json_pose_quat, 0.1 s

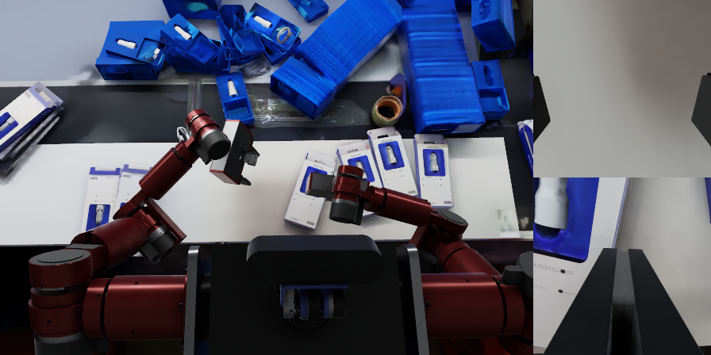R 306 -115 64, 8 4 -100, -16 -99 -5, 0. L 385 110 80, -11 -39 -92, -96 28 0, 78. Camera -16 48 1285, 29 1 -96, -1 -100 -1
{"right": {"position": [0.306, -0.115, 0.064], "rotation": [0.023, -0.996, 0.080, -0.037], "gripper": 0.000}, "left": {"position": [0.385, 0.110, 0.080], "rotation": [0.165, 0.589, -0.781, 0.123], "gripper": 0.078}}

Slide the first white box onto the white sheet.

{"right": {"position": [0.305, -0.116, 0.061], "rotation": [0.022, -0.994, 0.097, -0.037]}, "left": {"rotation": [0.165, 0.590, -0.781, 0.123]}}
